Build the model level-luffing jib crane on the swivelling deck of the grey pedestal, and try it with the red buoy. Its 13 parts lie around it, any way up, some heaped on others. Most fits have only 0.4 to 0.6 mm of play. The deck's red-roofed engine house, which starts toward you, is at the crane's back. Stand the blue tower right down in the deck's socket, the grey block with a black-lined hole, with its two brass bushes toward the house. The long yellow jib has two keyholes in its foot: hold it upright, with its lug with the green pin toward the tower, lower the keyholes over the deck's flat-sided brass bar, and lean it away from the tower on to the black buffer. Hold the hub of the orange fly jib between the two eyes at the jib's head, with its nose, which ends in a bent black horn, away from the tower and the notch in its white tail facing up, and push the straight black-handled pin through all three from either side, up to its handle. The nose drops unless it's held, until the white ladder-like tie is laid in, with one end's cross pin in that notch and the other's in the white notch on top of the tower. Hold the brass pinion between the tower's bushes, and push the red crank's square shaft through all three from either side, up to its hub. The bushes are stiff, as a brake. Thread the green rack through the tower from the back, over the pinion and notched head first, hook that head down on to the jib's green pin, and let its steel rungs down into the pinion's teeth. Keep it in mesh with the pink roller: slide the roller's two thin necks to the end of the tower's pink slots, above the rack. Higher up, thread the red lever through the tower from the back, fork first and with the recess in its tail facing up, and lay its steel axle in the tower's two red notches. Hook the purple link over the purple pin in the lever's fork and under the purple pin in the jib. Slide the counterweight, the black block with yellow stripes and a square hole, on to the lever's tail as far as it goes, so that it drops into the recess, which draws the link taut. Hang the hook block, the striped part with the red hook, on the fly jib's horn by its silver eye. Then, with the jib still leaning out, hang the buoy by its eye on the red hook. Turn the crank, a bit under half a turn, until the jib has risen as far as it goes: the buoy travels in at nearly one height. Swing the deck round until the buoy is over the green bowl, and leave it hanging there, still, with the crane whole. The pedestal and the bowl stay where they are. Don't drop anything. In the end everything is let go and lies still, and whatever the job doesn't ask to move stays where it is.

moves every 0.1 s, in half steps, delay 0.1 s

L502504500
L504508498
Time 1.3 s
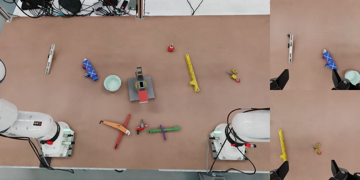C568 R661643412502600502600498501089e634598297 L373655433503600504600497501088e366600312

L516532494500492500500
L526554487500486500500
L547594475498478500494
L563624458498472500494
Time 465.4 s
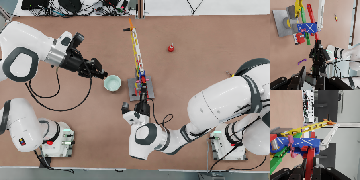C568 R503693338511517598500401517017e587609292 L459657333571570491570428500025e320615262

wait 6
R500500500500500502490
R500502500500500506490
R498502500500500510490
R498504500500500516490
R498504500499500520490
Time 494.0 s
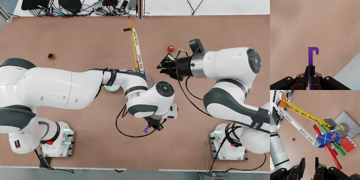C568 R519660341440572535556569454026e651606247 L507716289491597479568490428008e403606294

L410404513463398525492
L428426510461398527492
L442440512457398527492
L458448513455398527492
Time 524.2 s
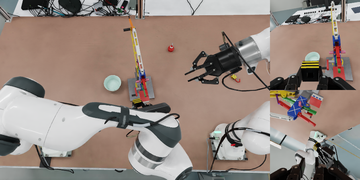C568 R543645323419557484541535416026e675621241 L494676305468552579595519526035e408608280

L588562501525520479490
L585576541518514483490
L566564560512510486490
L552546564510508488490
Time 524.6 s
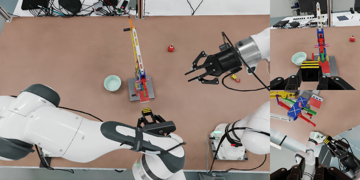C568 R543646323420558485541535416026e674621240 L504690302479546586598512518035e415614278

L536514553508506488490
L525488541508508488490
L519470523508508486490
L516462512510510488490
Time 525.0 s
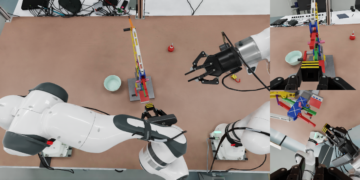C568 R543646323420558485541535416026e674621240 L508699310478546586597512519035e420617280

L512460506510510488490
L512460504510510488490
L512460502510510488490
L512460502510510488490
L512460502510510488490
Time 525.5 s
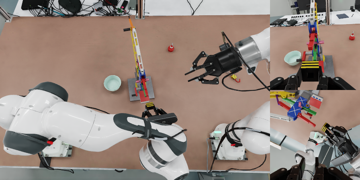C568 R543646323420558485541535416026e674621240 L509699311478546586598511518035e420617280

L504464500508508490490
L498472498506506494490
L494480498
L494492498
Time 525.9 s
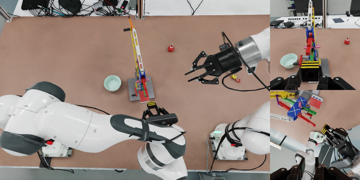C568 R543646323420558485541535416026e674621240 L510695311483544588599506516035e418616280

hold
L502506502
L504508504
L506506504
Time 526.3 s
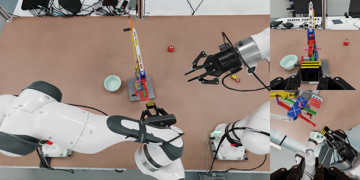C568 R543646323420558485541535416026e674621240 L509694311484543589599506515035e416614280

L506504502
L506504500
L506504498
L506504498
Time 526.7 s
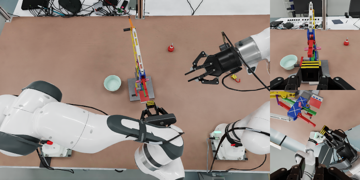C568 R543646323420558485541535416026e674621240 L509694312484543589599506515035e417614280

L506504498
L506502498
L506500498
L506498498
L504498498
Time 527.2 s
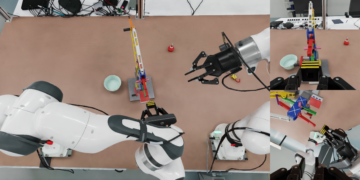C568 R543646323420558485541535416026e674621241 L510695311484543589599506515035e417615280

hold
hold
L496498500
L496498500
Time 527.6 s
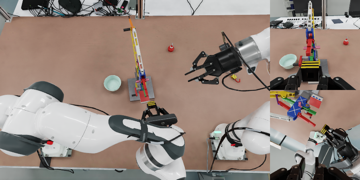C568 R543645323420558484541535416026e674621241 L510695311484544589599506515035e417615280

L496498500
L494498502
L494498504
L490496514500498500490
L485496522
L481496533500498498490
L477494539
L477496533
L477496531498502496490
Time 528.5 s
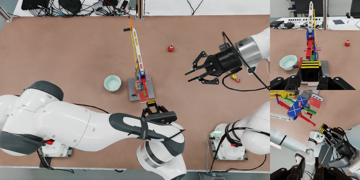C568 R543645323420558485541535416026e674621241 L510695314482543589598506517035e417615280

L479496527
L481496523498504494490
L483496521498504494490
L483498519498504496490
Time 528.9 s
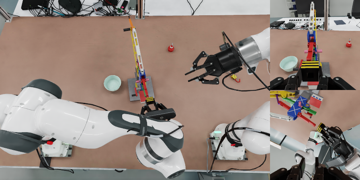C568 R543645323420558485541535416026e674621241 L508694317482543589598506518035e417614281

L485500518
L485500518
L487500518498504496490
L487500518498504496490
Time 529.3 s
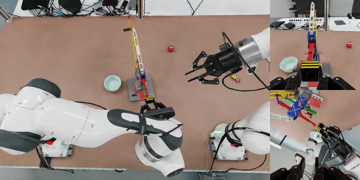C568 R543645323420558485541535416026e674621241 L508695318482543589598506518035e416614282

L487500518498504494490
L487500518498504494490
L485500518498504496490
L485500518498502496490
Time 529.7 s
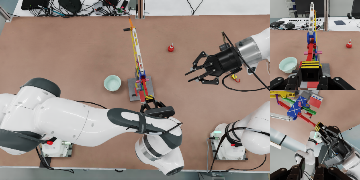C568 R543645323420558485541535416026e674621241 L508695319482542589598506517035e416614282

L484500516498502496490
L486500514498504494490
L486500512498504494490
L486498510498504494490
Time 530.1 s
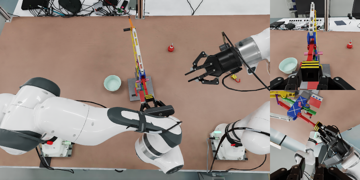C568 R543645323420558485541535416026e674621241 L508695320482542589598506518035e416613282

L486498510498504494490
L486498510498504494490
L486498508
L486500506
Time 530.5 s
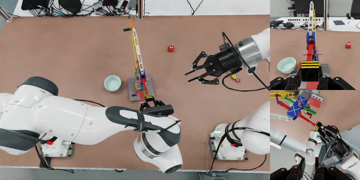C568 R543645322420558485541535416026e674621241 L508695321484543589599504516035e414612283

L488502504
L492506504
L496506504
L498506506
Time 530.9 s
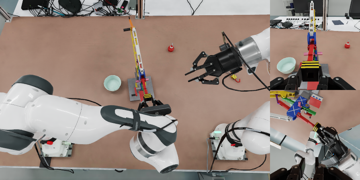C568 R543645322420558485541535416026e674621241 L506694321486544589599503515035e412610283

L500504506
L500504506
L500504504
L500504504
L502502498
L502502494
L504500488
L503498482
L503498482
L503498480
L503498478
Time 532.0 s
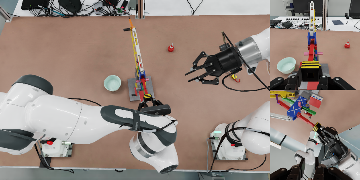C568 R543645322420558485541535416026e674621241 L506694321486544589599503515035e412610283

L503498478
L505498476
L505498478
L505498478
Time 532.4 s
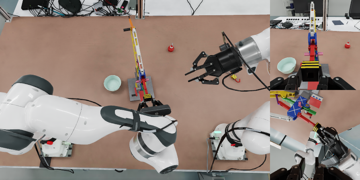C568 R543645322420558485541535416026e674621241 L506694321486544589599503515035e412610283

L505498478
L505498478
L507498480
L508500484
L508502490
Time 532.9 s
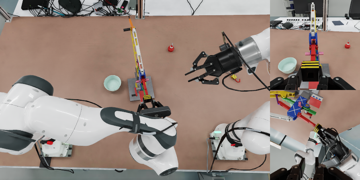C568 R543645322420558485541535416026e674621241 L506693319486543589599503515035e412611282

L506504494
L504506496
L500504498
hold
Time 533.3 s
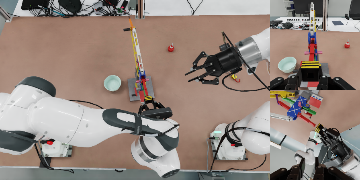C568 R543645322420558485541535416026e674621241 L507694318485543589599503515035e413612282

hold
L496498502
L498496502
L498496502
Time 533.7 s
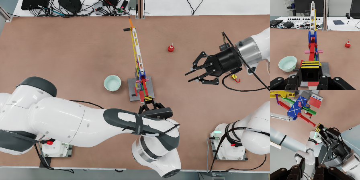C568 R543645322420558485541535416026e674621241 L507694318484544589599503516035e414612282

L498496502
hold
hold
hold
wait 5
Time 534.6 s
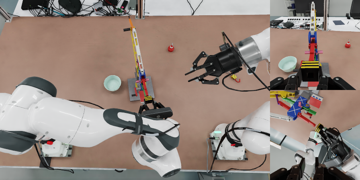C568 R543645323420558485541535416026e674621241 L507694318484543589599503516035e414612282

L498500502
L496502504
L496502506500500498490
L496502508
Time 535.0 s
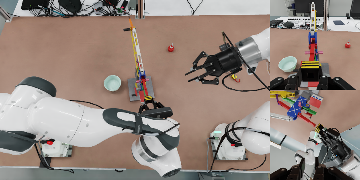C568 R543645323420558485541535416026e674621241 L507693318484544589599503516035e413612282

L496504508
L496504508
L496506508
L496508510
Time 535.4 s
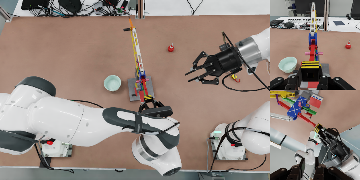C568 R543645323420558485541535416026e674621241 L507693319484543589599503517035e413612282

L496508510
L496508512
L498508512
L498510512
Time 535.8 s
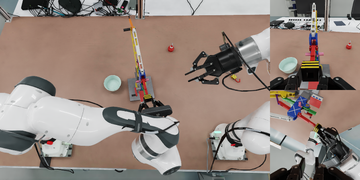C568 R543645323420558485541535416026e674621241 L506693320483543589598503517035e413611282

L500510512
L500510512
L500508510
L500508510
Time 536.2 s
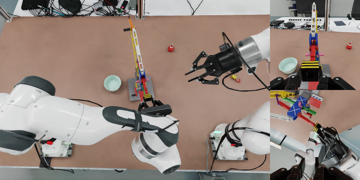C568 R543645323420558485541535416026e674621241 L506694321483543589598503517035e413611282

L500508510
L500508510
L500508510
L500506508
L500504508
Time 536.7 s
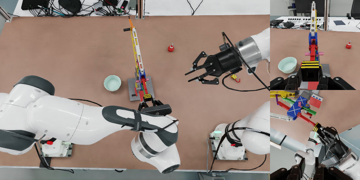C568 R543645323420558485541535416026e674621241 L506694321484544588599503517035e413611283

L500500506
L500498506
L500498506
L500498506
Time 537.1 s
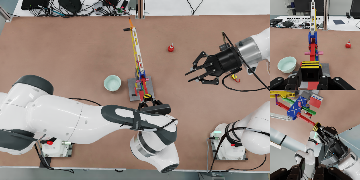C568 R543645323420558485541535416026e674621241 L506695321485545588599503516035e412611283

L500500506
L500500504
L500498504
L502498504
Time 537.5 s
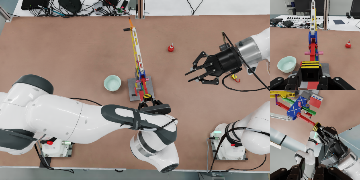C568 R543645323420558485541535416026e674621241 L506695321485545588599502516035e412611283

L502498502
L502498498
L504496492
L504496486
L505494482
L505494482
L505494478
L505494476
L505494476
L505494478
L505494480
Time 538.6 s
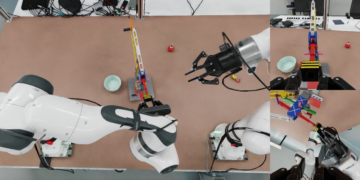C568 R543645323420558485541535416026e674621241 L506695320485545588599502516035e412611283

L505494480
L507496480
L510496484
L510500488
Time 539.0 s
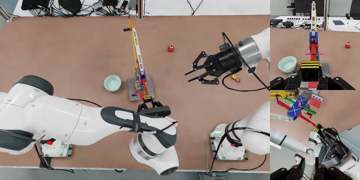C568 R543645323420558485541535416026e674621241 L506694319485544589599502516035e412611283

L508504494
L506508500
L504508502
L502506502
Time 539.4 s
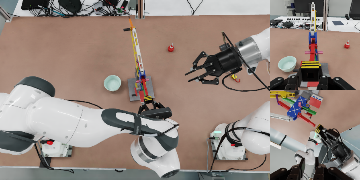C568 R543645323420558485541535416026e674621241 L507693317485544589599502516035e413611282

L500502502
L498498502
L496496502
L496496502
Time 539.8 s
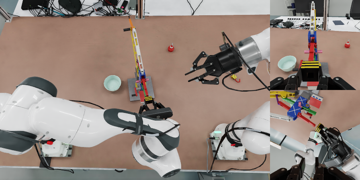C568 R543645323420558485541535416026e674621241 L507694318485544589599502516035e414612282

L496498500
L496498500
L496498498
L496498498
L496498498
L496498500
L496498500
L496498500
L496498500
L496498500
L496500500
L496502500
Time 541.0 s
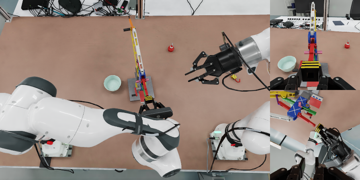C568 R543645323420558485541535416026e674621241 L507694318485543589599501516035e414612282

L496504500
L496504500
L496502500
hold
hold
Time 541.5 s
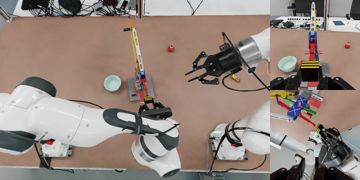C568 R543645323420558485541535416026e674621241 L507694318484543589599502516035e413612282

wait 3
L502502500
L504504500
L504502500
L504502500
L502502502
L502502504
L500502506
